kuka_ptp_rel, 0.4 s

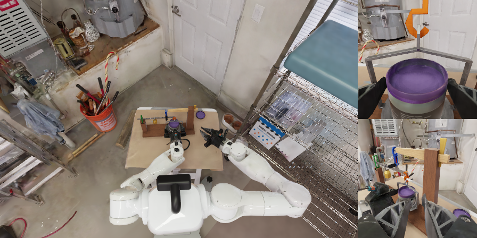R joints -29 4 4 -126 74 -4 7, 432 -169 237, 70 65 -30, 68 -74 0, 15. L joints 67 -81 -33 -83 -35 6 58, 547 -7 81, 97 6 -25, 6 -100 0, 84. Camera -99 3 1283, 50 -3 -86, -3 -100 2

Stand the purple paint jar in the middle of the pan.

R: GRIP(14.8)
L: PTP_REL {A1 4.79, A2 2.46, A3 2.06, A4 -8.42, A5 2.04, A6 1.56, A7 4.67}
L: GRIP(85.0)
